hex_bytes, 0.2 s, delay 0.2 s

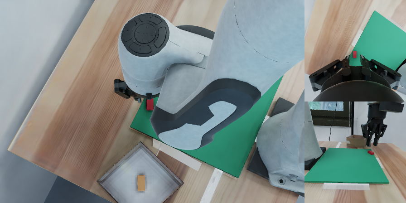R -5 1007 276, 1 100 0, 100 -1 4, 35. Camera 1077, 0 97 25, 100 0 0

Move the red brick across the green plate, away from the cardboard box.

8037FD85D7F880581E97C
